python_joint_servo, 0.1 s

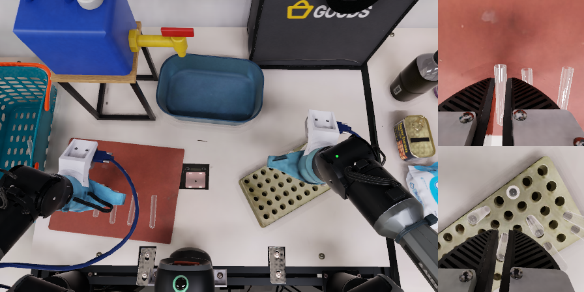R joints 23 80 -48 -6 53 35, 247 -201 215, 19 -1 -98, -10 -99 -1, 9. L joints -19 73 -35 3 52 -12, 192 237 182, 10 1 -100, -12 -99 -2, 9. Camera 112 -23 849, 28 0 -96, 0 -100 0
right.servo_j([0.404, 1.400, -0.833, -0.109, 0.922, 0.604])
right.gripper.move(0.009)
left.servo_j([-0.338, 1.272, -0.618, 0.054, 0.915, -0.215])
left.gripper.move(0.009)

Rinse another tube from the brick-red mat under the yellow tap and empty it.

right.gripper.move(0.000)
left.servo_j([-0.533, 1.111, -0.614, 0.169, 0.797, -0.488])
left.gripper.move(0.000)
